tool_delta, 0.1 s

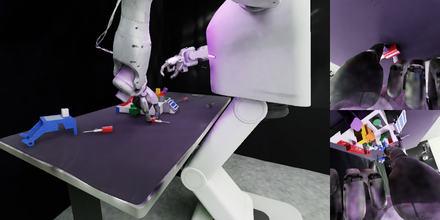R 15 67 1007, -29 82 -49, 96 26 -13, 36, tips -41 -72 200, -38 -116 199, -18 -75 99, 1 -78 90, 19 -87 80. L -57 233 692, 0 100 0, 28 0 96, 16, tips -41 84 194, -40 109 195, -17 75 101, 3 76 93, 21 82 84. Camera 243, 0 26 97, 100 0 0

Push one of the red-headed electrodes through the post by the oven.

R500500500500500500502t500499500i500500500 L504502500500500492494i500501500r500500500
